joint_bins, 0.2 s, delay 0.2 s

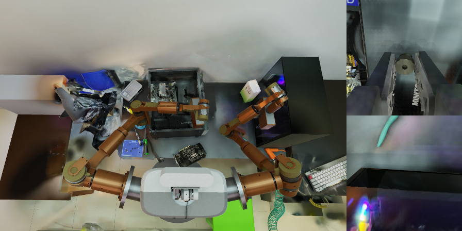R joints 146 -108 -41 -115 118 -139 28, 343 -453 251, -3 1 -100, 100 1 -3, 84. L joints 9 113 -25 -66 -67 106 -14, 357 -75 211, 2 10 -99, -99 -15 -3, 11. Camera -2 42 1373, 31 0 -95, 1 -100 0

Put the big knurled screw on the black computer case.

128 128 128 128 128 128 128 254 124 125 139 128 118 119 126 17
